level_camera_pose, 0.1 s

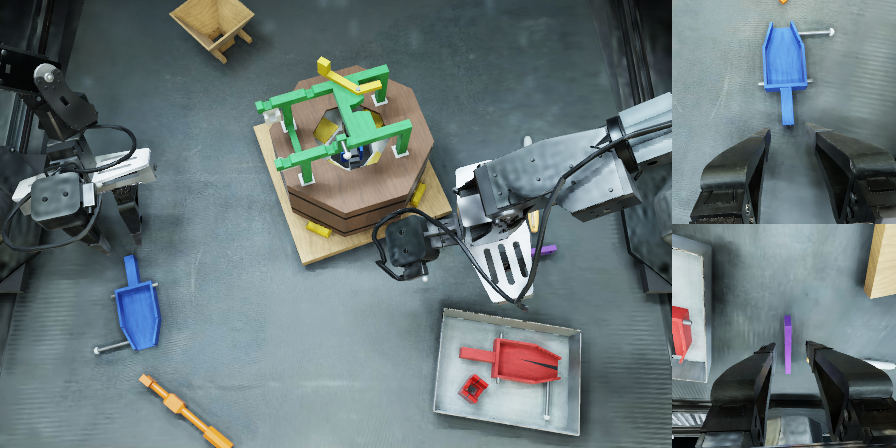R 190 673 199, 21 98 4, -16 0 99, 26. L -268 682 215, 16 80 -58, -96 1 -26, 32. Camera 722, 0 94 33, 100 0 0
R547668300521598504484500599026 L433670304516580442404501474032

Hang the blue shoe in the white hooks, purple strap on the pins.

R548671300521598504484500599026 L432673301514578439404497473032
